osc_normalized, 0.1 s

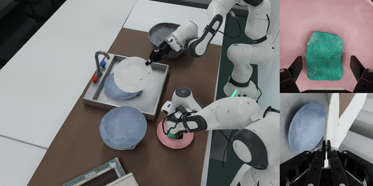R 562 -210 194, 61 60 -52, 18 54 82, 6. L 313 91 20, -2 0 -100, 46 -89 0, 82. Camera 301 799 1192, 19 -60 -77, -96 -29 0

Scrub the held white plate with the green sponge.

[-0.034, 0.020, 0.026, -0.020, -0.005, 0.023, 1.00, -0.002, 0.001, 0.001, 0.000, 0.000, 0.000, -0.87]
